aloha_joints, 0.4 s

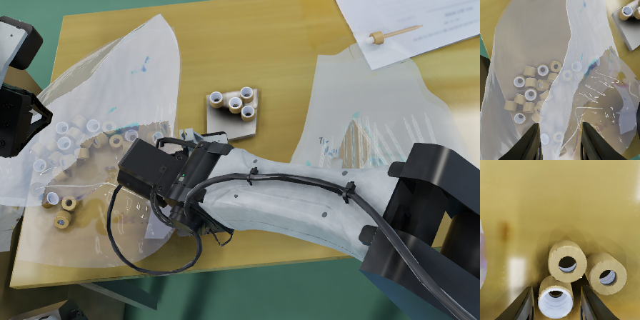R joints 64 112 73 -44 12 53, 200 74 18, 24 2 -97, 17 -99 2, 33. L joints 18 68 69 -68 18 35, 259 279 209, 45 -18 -87, -35 -94 1, 29. Camera 0 1 700, 38 6 -92, 3 -100 -5
[0.315, 1.178, 1.198, -1.187, 0.314, 0.604, 0.30, 1.112, 1.958, 1.281, -0.764, 0.210, 0.923, 0.34]

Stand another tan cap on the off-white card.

[0.315, 1.178, 1.198, -1.187, 0.314, 0.604, 0.29, 1.115, 1.949, 1.293, -0.783, 0.210, 0.925, 0.14]
